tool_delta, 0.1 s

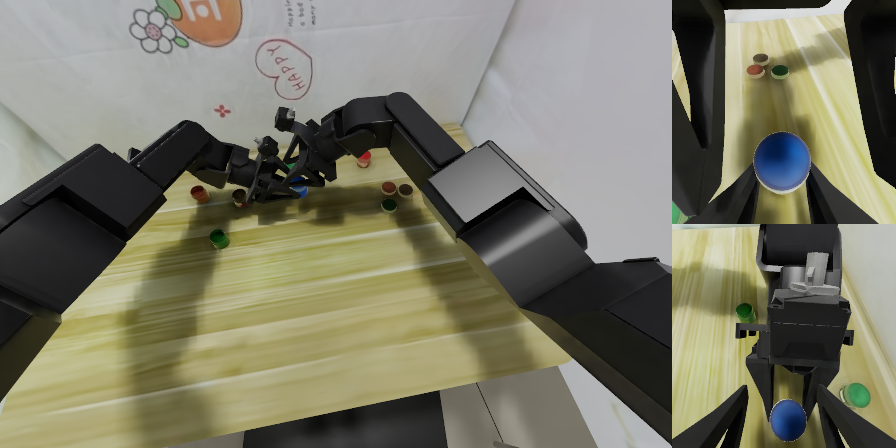R -92 448 371, -77 64 -3, -6 -1 100, 53. L -87 511 378, 87 49 -1, -1 1 -100, 34. Base. Camera 590, 0 87 49, 100 0 0

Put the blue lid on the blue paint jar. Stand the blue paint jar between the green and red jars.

R493500484496500503501 L506483493509499497489 B500500500
